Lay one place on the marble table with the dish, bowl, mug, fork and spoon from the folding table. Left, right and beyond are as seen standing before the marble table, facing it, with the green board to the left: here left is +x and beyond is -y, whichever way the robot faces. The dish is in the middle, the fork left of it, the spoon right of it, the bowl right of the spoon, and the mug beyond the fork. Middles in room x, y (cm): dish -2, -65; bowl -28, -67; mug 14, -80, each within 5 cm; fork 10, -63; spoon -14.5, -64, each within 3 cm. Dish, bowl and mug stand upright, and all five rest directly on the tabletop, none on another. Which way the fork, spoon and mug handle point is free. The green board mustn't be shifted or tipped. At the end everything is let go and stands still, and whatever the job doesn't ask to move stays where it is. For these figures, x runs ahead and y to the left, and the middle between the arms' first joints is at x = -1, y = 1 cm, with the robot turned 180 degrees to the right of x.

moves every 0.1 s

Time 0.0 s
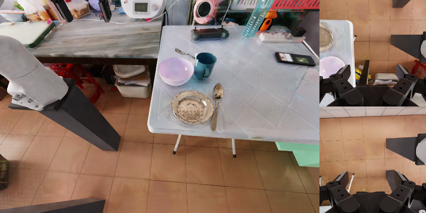C557 R446541209495600502401495512085e332453220 L458539333500600499400500509085e341453344

L513504505501496500460
L526508511501492500460
L539513516501488501460
L547517519501485502461
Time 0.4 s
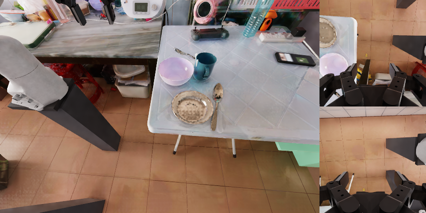C557 R446541209495600502401495512085e332453220 L462539334501600499400501504061e344452343

L551519521501485503471
L552519521501484503481
L552519521501484502491
L552518521501484502500
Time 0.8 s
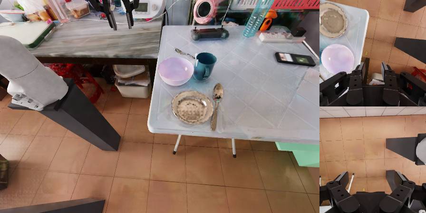C557 R446541209495600502401495512085e332453220 L477544340500600499401500487032e362447341

L552518520501485502500
L552518521501485502500
L552518521501485502500
L552518521501484502500
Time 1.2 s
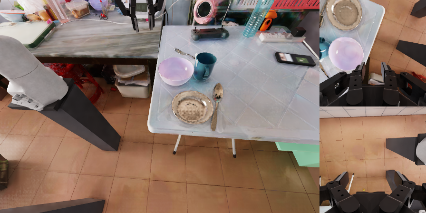C557 R446541209495600502401495512085e332453220 L490548345499600498404498473032e378445341

L552518521501484502500
L553518520501484501500
L553519520500485501500
L553519520500485501500
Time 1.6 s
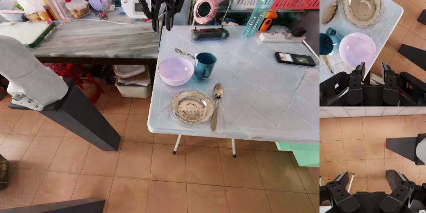C557 R446541209495600502401495512085e332453220 L503552350498600499409498459032e393447342

L553519520500484501500
L553519520500484501500
L553519519499484501500
L553519518499484501500
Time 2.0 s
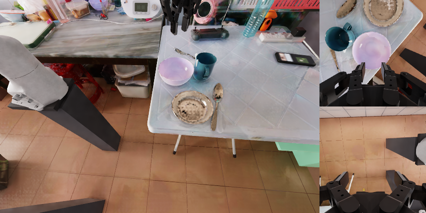C557 R446541209495600502401495512085e332453220 L516557356498600499415498447032e407451344

L553519518499484501500
L552519518499484502500
L551519517498484502500
L550519517498484503500
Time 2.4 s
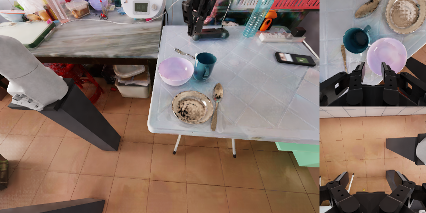C557 R446541209495600502401495512085e332453220 L530561361499600498424498435032e420457345

L550518518498484503500
L549518518498484503500
L537514513498488502500
L532517510498489502500
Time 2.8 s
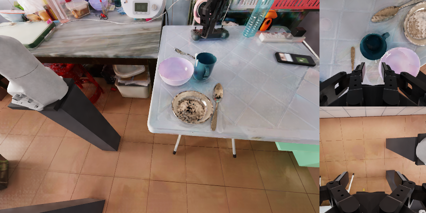C557 R446541209495600502401495512085e332453220 L542565366499600497433497425032e431466347

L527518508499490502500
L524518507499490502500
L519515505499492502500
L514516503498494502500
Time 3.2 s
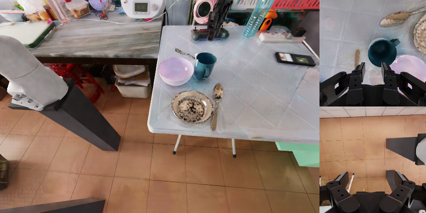C557 R446541209495600502401495512085e332453220 L548570368499600497439497421032e436471348

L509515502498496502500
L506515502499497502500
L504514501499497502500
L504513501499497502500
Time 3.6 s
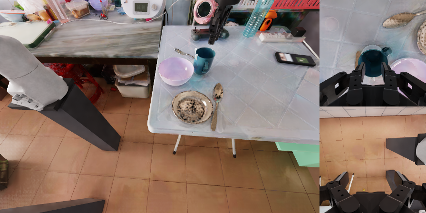C557 R446541209495600502401495512085e332453220 L550574368498600497440496420032e439474349

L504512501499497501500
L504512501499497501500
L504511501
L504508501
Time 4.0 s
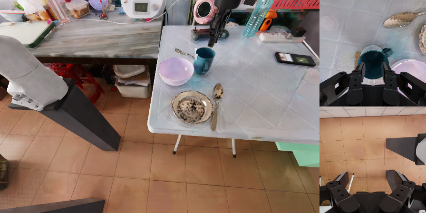C557 R446541209495600502401495512085e332453220 L550576368497600497441495419032e440476349

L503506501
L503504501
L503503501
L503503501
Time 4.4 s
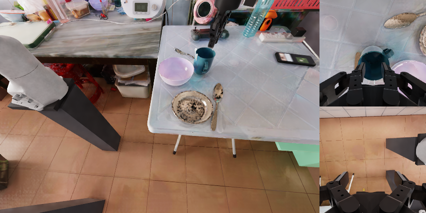C557 R446541209495600502401495512085e332453220 L551577369497600496442495419032e441476349

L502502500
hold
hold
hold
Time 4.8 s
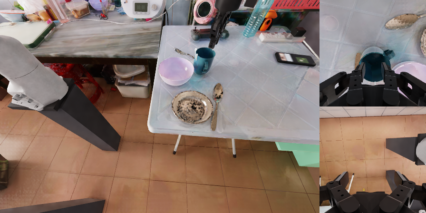C557 R446541209495600502401495512085e332453220 L551577369497600496443495418032e441477349

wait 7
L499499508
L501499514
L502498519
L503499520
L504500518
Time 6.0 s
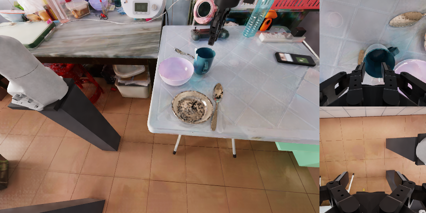C557 R446541209495600502401495512085e332453220 L551576373497600496445495417032e441478350

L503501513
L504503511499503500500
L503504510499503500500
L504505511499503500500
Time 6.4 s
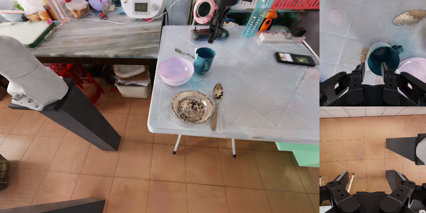C557 R446541209495600502401495512085e332453220 L552577376497600496445495417032e442479351

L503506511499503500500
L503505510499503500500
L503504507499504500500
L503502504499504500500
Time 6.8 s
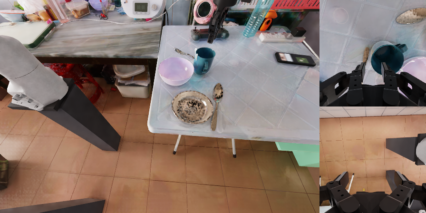C557 R446541209495600502401495512085e332453220 L552578378496600496445495417032e443480352

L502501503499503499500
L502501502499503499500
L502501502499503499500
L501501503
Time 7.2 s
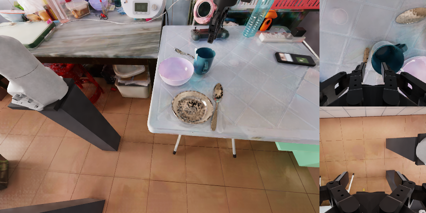C557 R446541209495600502401495512085e332453220 L552578378497600496444495418032e443480352

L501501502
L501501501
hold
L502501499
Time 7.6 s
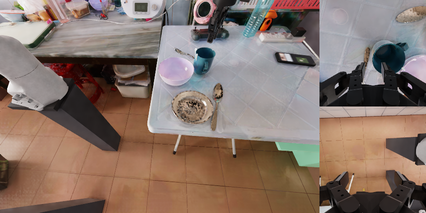C557 R446541209495600502401495512085e332453220 L552578379497600495442494418032e443481353

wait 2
L501509499
L501518498
L500524499
L500527499
L499521499
